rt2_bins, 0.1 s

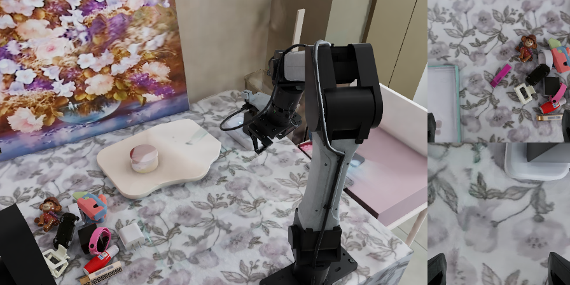R 310 -346 85, 24 4 -97, 22 -97 2, 78. L 283 272 310, 47 0 -88, -1 -100 -1, 98. Camera -283 143 706, 67 -38 -64, -49 -87 0

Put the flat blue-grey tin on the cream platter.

0 125 121 128 128 128 126 53 128 128 128 128 128 128 0
